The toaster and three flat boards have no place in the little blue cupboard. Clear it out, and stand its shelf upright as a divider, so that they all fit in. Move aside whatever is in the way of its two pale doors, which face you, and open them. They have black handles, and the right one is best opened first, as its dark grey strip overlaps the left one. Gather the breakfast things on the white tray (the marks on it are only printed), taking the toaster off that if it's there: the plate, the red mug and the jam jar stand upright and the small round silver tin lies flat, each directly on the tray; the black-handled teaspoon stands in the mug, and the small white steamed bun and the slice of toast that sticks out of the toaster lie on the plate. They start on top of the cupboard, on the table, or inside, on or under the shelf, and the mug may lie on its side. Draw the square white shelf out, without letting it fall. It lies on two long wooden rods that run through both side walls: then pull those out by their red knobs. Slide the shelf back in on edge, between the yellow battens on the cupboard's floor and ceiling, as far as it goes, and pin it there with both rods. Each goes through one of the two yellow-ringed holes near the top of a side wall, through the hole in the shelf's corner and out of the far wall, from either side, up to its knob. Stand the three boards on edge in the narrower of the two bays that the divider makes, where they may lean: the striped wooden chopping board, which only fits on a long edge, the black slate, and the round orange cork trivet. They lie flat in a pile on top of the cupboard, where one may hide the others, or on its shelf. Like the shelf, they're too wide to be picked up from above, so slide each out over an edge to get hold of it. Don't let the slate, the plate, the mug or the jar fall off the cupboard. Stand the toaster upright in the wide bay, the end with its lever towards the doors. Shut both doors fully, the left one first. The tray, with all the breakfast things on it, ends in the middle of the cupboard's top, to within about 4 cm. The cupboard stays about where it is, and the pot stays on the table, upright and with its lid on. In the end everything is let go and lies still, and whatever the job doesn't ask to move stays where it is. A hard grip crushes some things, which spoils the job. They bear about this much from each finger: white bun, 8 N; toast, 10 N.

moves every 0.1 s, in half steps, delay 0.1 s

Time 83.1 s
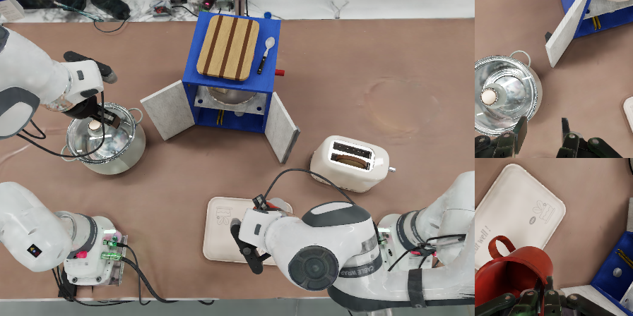C570 R520695283489592538451462578004e639590263 L417671340506598516592501460041e340610233

R506572458480506494497
R510578460478506494497
R516588460474506492497
R514572470480502494497
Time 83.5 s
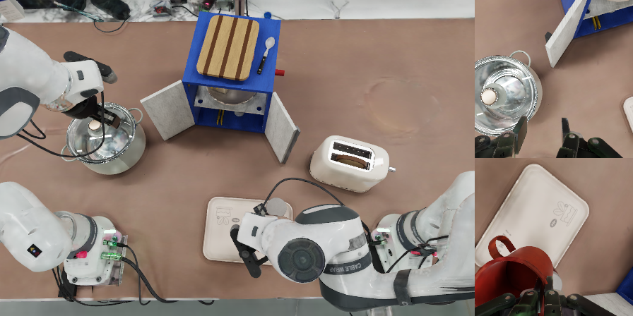C570 R522705278494596528452473584004e634590266 L417671340506598516592501460041e340610233

R516574474478500492497
R520578478476500492497
R522584478474502490497
R518572482478502492497
